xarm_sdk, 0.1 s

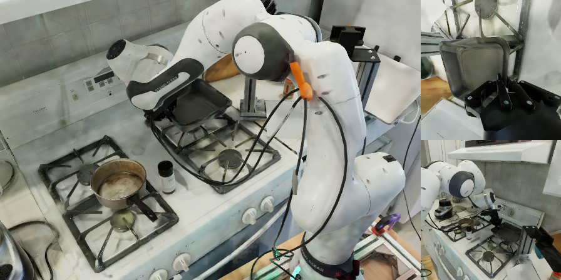R 643 103 75, 5 -43 -90, -11 90 -43, 13. Camera -271 481 884, 63 -37 -68, -51 -86 0
arm.set_servo_cartesian([642.7, 103.2, 74.5, -154.6, 0.1, -172.9])
arm.set_gripper_position(122)

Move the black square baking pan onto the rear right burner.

arm.set_servo_cartesian([651.7, 105.1, 43.3, -153.2, 0.1, -172.9])
arm.set_gripper_position(0)
